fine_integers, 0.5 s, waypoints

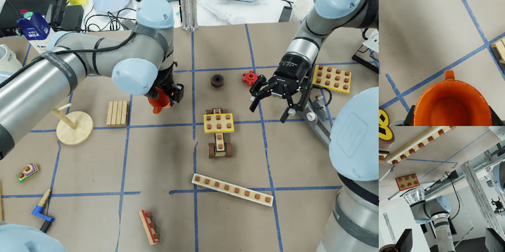R 461 -195 227, -81 53 -25, -59 -71 38, 86. L 577 93 151, -3 11 -99, 50 86 8, 77. Camera 177 -20 802, 42 4 -91, -2 -100 -5
46127,-19527,22688,-21154,11432,18472,8568,57711,9323,15115,-7934,-29720,-1518,7715

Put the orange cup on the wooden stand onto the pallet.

46128,-19531,22708,-21154,11432,18477,8562,60149,26881,9119,-1551,-26589,-765,3683
